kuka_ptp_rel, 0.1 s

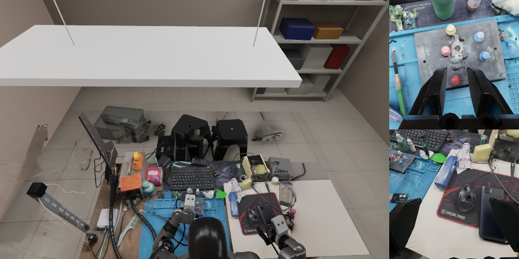R joints 13 -35 -70 -49 14 76 84, 161 -276 187, 75 32 -58, 36 -93 -5, 82. L joints -40 23 -23 -11 -103 63 90, 289 54 46, 51 -8 -86, -16 -99 0, 23. Camera -96 58 1098, 68 -4 -73, -4 -100 1

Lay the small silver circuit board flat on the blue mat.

R: GRIP(81.8)
L: PTP_REL {A1 -0.57, A2 -0.51, A3 0.02, A4 1.01, A5 0.50, A6 -0.32, A7 -0.17}
L: GRIP(23.0)
